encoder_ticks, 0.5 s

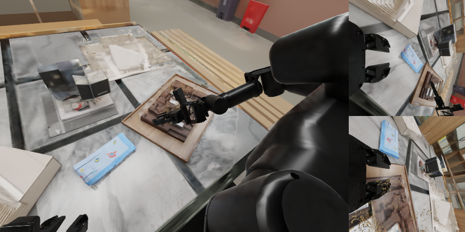R joints -59 -35 98 -101 -92 -4 -38, 486 41 91, 65 46 -61, 38 -89 -27, 39. L joints 79 48 56 -116 41 12 -41, 244 490 152, 57 -35 -74, -53 -85 0, 39. Camera 59 337 732, 46 -46 -75, -58 -80 13
1372,1653,3168,900,996,2005,1617,39,2942,2589,2689,733,2512,2190,1587,39

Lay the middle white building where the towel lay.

1250,1351,3423,703,1223,1901,1618,40,2942,2589,2689,733,2512,2190,1587,40
